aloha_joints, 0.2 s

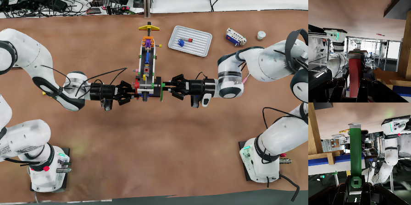R joints 26 1 14 -159 134 104 21, 271 -59 257, 9 100 0, -99 9 12, 26. L joints 19 26 -50 -150 -109 115 -10, 276 78 185, -7 -100 -4, 99 -7 -10, 24. Camera -271 20 1221, 43 -2 -90, -4 -100 0
[0.336, 0.461, -0.870, -2.620, -1.909, 2.009, -0.168, 0.28, 0.456, 0.022, 0.250, -2.767, 2.337, 1.808, 0.361, 0.29]

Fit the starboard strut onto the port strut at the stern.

[0.336, 0.461, -0.870, -2.620, -1.909, 2.009, -0.168, 0.00, 0.455, 0.039, 0.248, -2.760, 2.338, 1.792, 0.333, 0.00]
